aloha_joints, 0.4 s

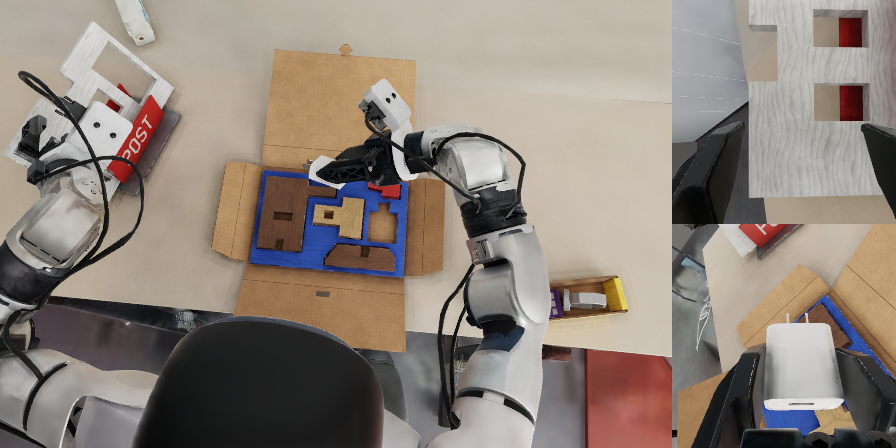R joints -73 -27 35 39 46 57 60, 331 32 107, -10 86 -49, 75 -26 -61, 40. L joints -25 77 -6 -27 -45 86 19, 296 376 128, 64 56 -53, -13 -60 -79, 66. Camera 83 -21 684, 29 6 -96, 19 -98 0
[-0.437, 1.338, -0.107, -0.475, -0.787, 1.497, 0.336, 0.82, -1.275, -0.478, 0.615, 0.687, 0.800, 0.993, 1.050, 0.49]

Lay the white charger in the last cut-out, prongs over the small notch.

[-0.438, 1.344, -0.104, -0.474, -0.795, 1.509, 0.367, 0.83, -1.275, -0.478, 0.615, 0.687, 0.800, 0.993, 1.050, 0.37]
